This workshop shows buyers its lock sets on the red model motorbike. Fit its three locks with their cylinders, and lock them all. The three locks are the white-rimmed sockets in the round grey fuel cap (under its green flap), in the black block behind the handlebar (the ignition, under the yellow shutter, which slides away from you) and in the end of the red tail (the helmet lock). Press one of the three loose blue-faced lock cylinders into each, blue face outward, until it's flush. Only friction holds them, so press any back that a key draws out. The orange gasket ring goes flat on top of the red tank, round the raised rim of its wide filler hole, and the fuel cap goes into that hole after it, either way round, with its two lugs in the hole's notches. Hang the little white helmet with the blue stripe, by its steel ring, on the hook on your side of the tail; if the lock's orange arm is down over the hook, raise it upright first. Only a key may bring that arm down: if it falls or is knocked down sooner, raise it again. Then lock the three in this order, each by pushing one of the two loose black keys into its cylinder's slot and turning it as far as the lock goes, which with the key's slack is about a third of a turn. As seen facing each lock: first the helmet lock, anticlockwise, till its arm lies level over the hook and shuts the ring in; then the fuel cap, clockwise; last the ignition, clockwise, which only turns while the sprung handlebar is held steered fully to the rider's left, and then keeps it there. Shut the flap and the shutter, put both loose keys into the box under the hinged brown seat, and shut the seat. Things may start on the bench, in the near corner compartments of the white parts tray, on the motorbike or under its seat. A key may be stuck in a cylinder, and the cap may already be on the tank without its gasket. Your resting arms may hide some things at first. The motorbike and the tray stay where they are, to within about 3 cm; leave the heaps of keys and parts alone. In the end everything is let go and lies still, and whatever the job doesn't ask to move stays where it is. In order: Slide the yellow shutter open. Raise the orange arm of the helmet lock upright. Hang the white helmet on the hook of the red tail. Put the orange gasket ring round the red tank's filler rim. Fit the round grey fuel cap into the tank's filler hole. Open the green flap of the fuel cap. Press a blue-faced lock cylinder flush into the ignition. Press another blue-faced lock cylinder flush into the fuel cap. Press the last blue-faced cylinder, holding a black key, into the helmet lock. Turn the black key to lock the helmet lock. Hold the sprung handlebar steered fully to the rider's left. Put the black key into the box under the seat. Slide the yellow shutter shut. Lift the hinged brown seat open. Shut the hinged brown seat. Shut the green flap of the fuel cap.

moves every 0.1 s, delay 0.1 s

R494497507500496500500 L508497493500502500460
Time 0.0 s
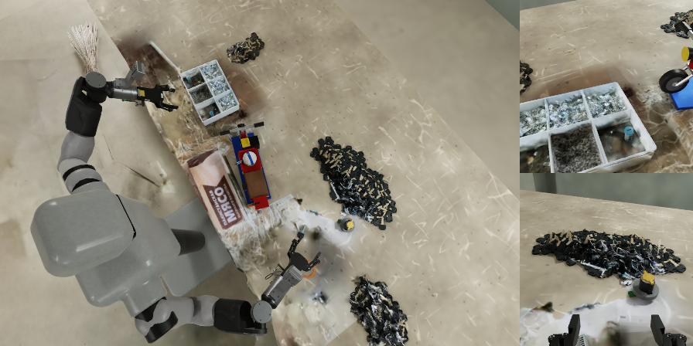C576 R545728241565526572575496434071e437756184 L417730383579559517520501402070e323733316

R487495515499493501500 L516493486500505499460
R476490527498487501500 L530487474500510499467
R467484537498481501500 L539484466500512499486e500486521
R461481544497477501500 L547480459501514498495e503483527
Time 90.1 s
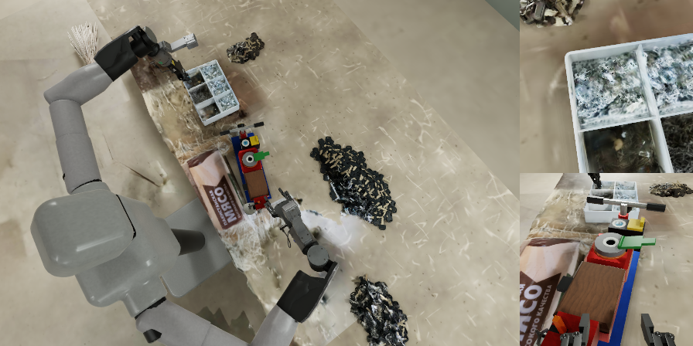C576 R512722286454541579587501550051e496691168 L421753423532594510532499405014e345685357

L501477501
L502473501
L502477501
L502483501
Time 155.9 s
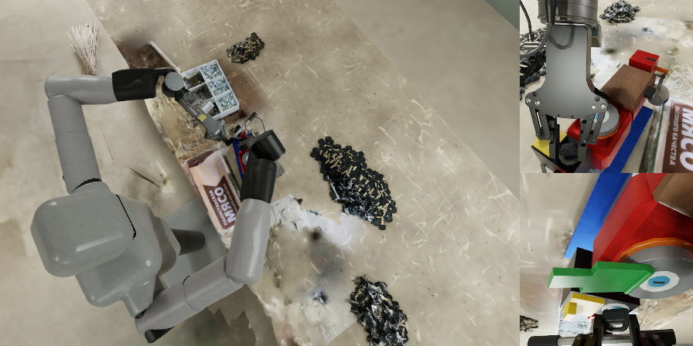C576 R485726338466585541423500437026e488660234 L470725335561557446434499425000e349678358

R501500500500500500475 L501501497
R501501499 L501501497
R502500500 L501501497
R502501500 L501501497
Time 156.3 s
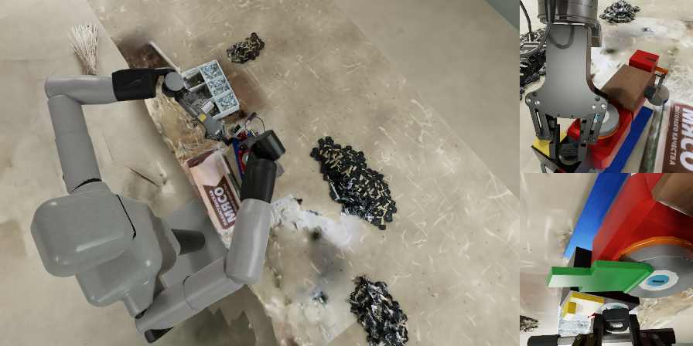C576 R485726338466584541423500437026e488660234 L470725335561557446434499425000e349678358

R502501500 L501501497
L501501497
L501501497
L501501497
L501501497
L501501497
L501501497
L501501497
L501501497
L501501497
R501500500500506500490 L501501497
R501500500500512500490 L501501497
R500500499500515500490 L501501497
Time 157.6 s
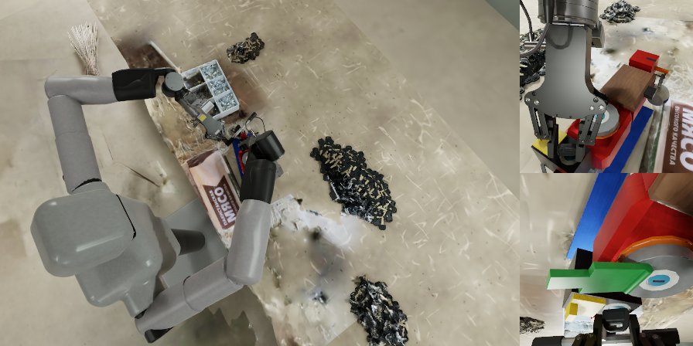C576 R486726338469584543419500442026e489660233 L470725335561557446434499425000e349678358

R500500499500517499490 L501501497
R499500498500517499490 L501501497
R499500498500516500490 L501501497
R499500498500516501490 L501501497
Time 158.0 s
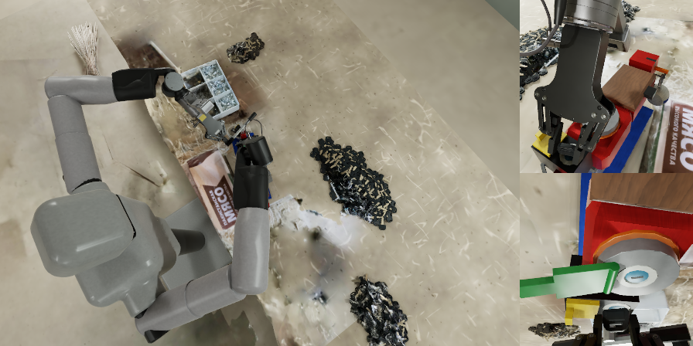C576 R486726338481585550407501464026e492659228 L470725335561557446434499425000e349678358

R499500499500517501490 L501501497
R498500499500517500490 L501501497
R498500499500516500490 L501501497
R498500499500513501490 L501501497
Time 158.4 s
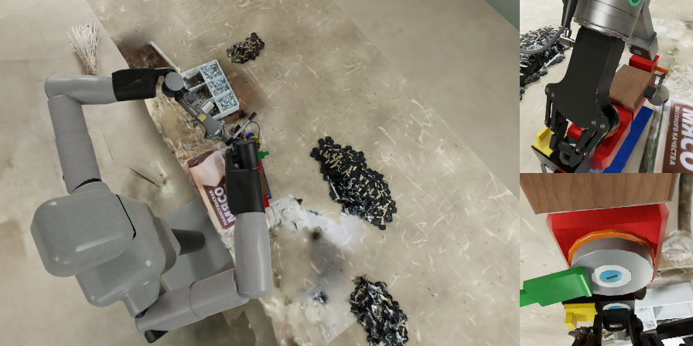C576 R487726338495585553401500489026e494662225 L470725335561557446434499425000e349678358

R498500499500510501490e496489499 L501501497
R498500499500503500490e495487499 L501501497
R499500498500495498490 L501501497
R498500499500493500490 L501501497
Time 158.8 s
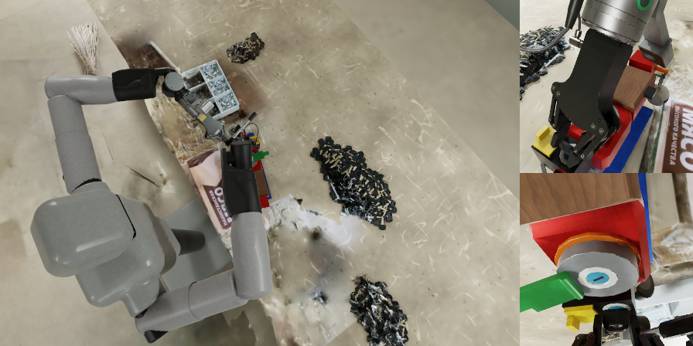C576 R487726338500584554400500499026e493660225 L470725335561557446434499425000e349678358

R498500499500494501490 L501501497
R499500499500494501490e496491501 L501501497
R500500499500494500490e495489501 L501501497
R501496499499497499490 L501501497
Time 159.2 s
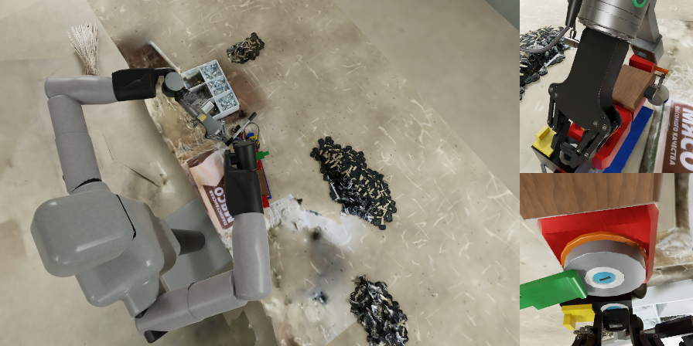C576 R486726338494584554401500489026e493659225 L470725335561557446434499425000e349678358

R500491499 L501501497
R499488500 L501501497
R500486500 L501501497
R500485500e493486499 L501501497
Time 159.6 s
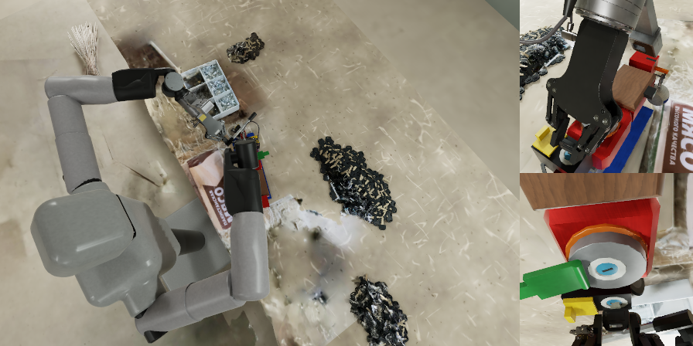C576 R486724338493585553401500488026e491656225 L470725335561557446434499425000e349678358

R500484500e492484499 L501501497
R500482500 L501501497
R500481501 L501501497
R499488501 L501501497
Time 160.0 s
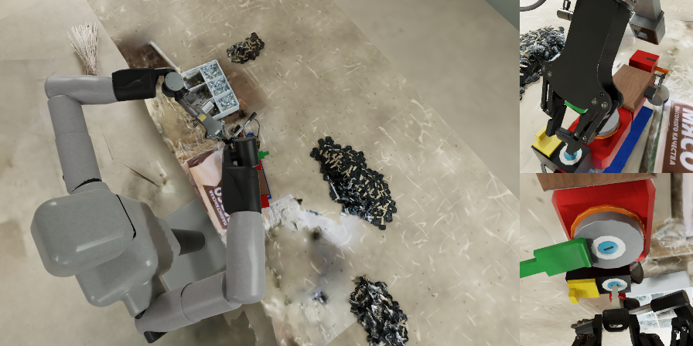C576 R486718338493585553401500488026e489652225 L470725335561557446434499425000e349678358

R498494501 L501501497
R498498500 L501501497
R498498500 L501501497
R498498500 L501501497
R498498500 L501501497
R498498500 L501501497
R498498500 L501501497
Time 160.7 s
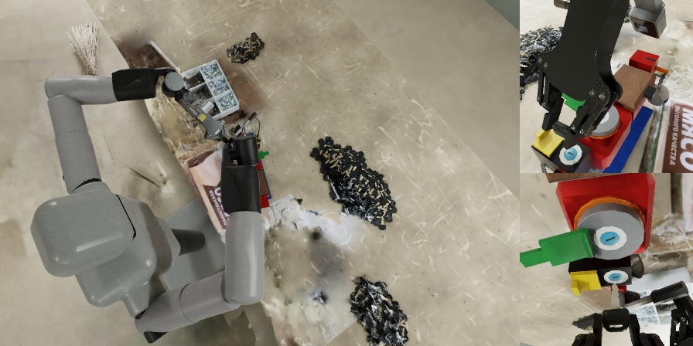C576 R487716338494585553401500488026e489651225 L470725335561557446434499425000e349678358

L501501497
L501501497
L501501497
L501501497
L501501497
R498498493499504505490 L501501497
R497496486498507510490 L501501497
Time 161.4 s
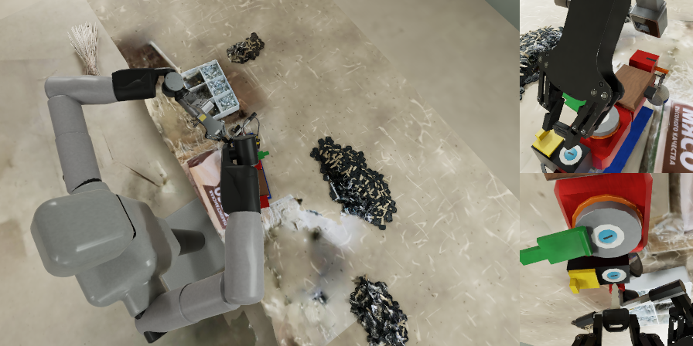C576 R485716337492585552401496490026e489650223 L470725335561557446434499425000e349678358

R499493478497512515490 L501501497
R498492472496515520490e503491476 L501501497
R500492470496516521490e502488473 L501501497
R505493469495518520490 L501501497
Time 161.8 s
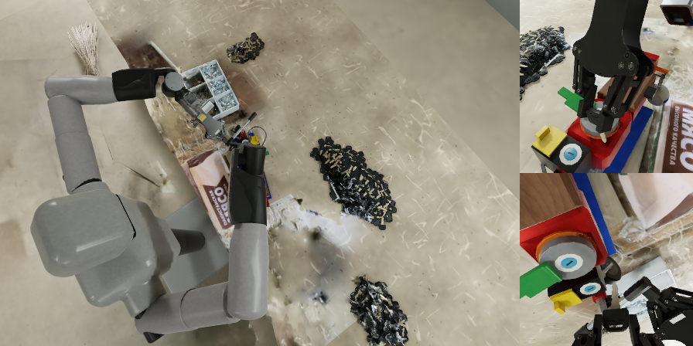C576 R482713328479584551404472507026e491649217 L470725335561557446434499425000e349678358

R505494468495518522490 L501501497
R505495468495517522490 L501501497
R507497469495518522490 L501501497
R507498469495518522490 L501501497
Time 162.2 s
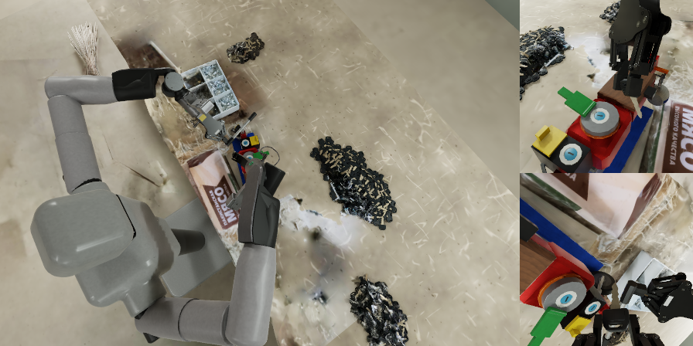C576 R482710316465578552424444532026e491646205 L470725335561557446434499425000e349678358

R509499470495518522490 L501501497
R510500471495518522490 L501501497
R511502471494518522490e507514466 L501501497
R511503471494518523490e509521463 L501501497
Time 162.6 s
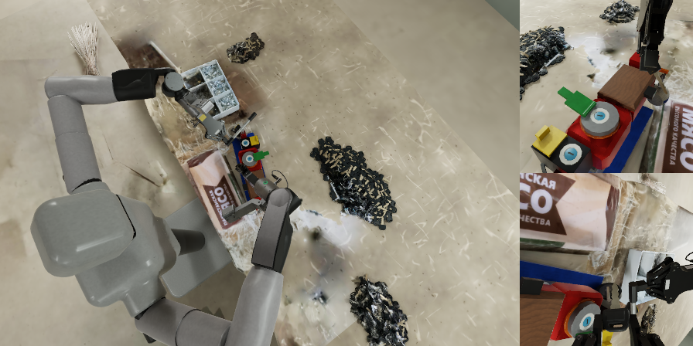C576 R484709304454568557457426553026e491646194 L470725335561557446434499425000e349678358

R510503473495519525490 L501501497
R512506473495519525490 L501501497
R513506473495519524490e502525462 L501501497
R514507473494519524490e502533459 L501501497
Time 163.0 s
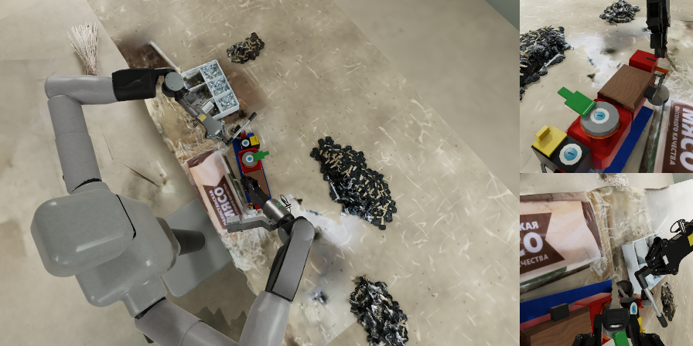C576 R489710292449553567506424565026e492653178 L470725335561557446434499425000e349678358

R512507475495518525490 L501501497
R513508476495518525490 L501501497
R514511477495518525490e493534464 L501501497
R514511477495519524490e490539462 L501501497
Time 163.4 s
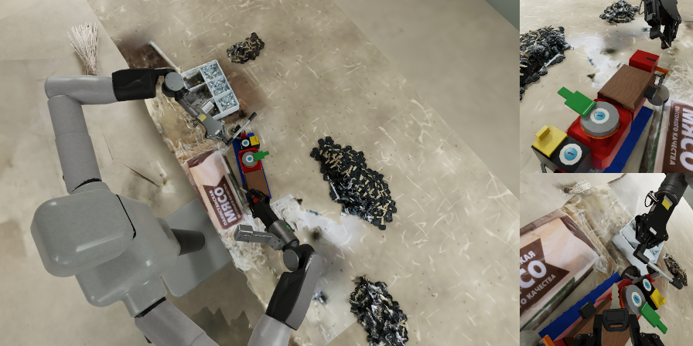C576 R493712284450541576544437563026e491663166 L470725335561557446434499425000e349678358

R514511478495519525490 L501501497
R514512479495518525490 L501501497
R515514480495518525490e483529472 L501501497
R514515480495519525490e481530473 L501501497
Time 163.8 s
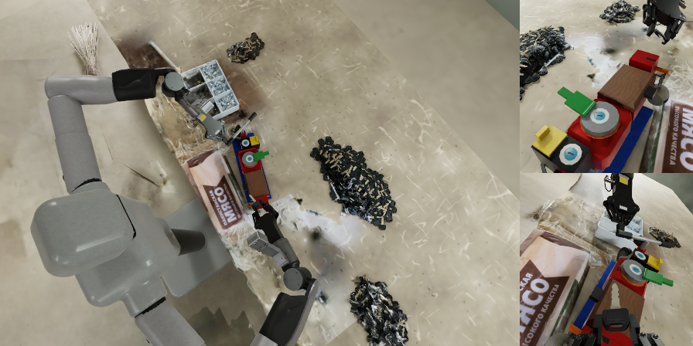C576 R499716276459531586578463550026e486675153 L470725335561557446434499425000e349678358

R513515482495518524490 L501501497
R512515484495516522490 L501501497
R509511489497512516490 L501501497
R506509492498508511490 L501501497
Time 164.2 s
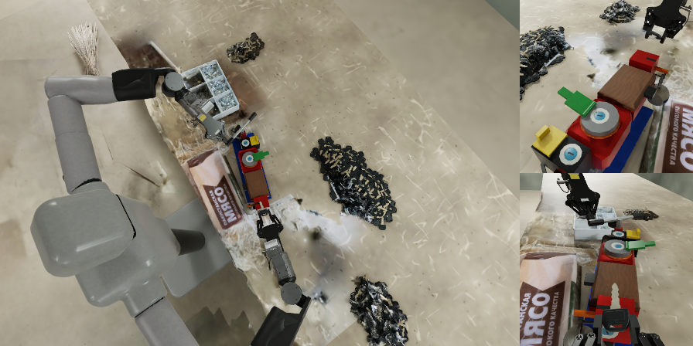C576 R505721269473524593596496529026e479683144 L470725335561557446434499425000e349678358

R503506496498504506490 L501501497
R501504498 L501501497
R500502499 L501501497
R500502499 L501501497
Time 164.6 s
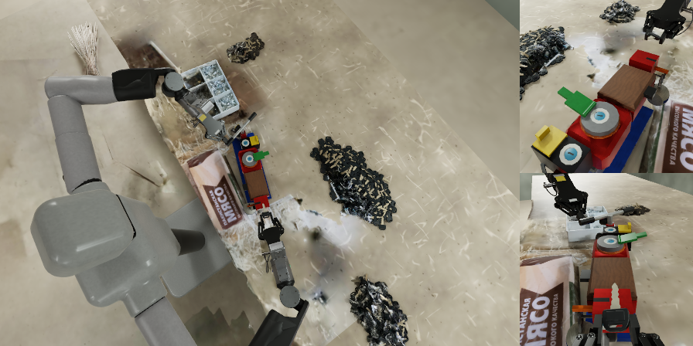C576 R506722268475524594597501526026e477684143 L470725335561557446434499425000e349678358

R500502499 L501501497
L501501497
L501501497
R500502499 L501501497
L501501497
L501501497
L501501497
L501501497
L501501497
L501501497
L497501501
L492500504
L490492506
L491484507
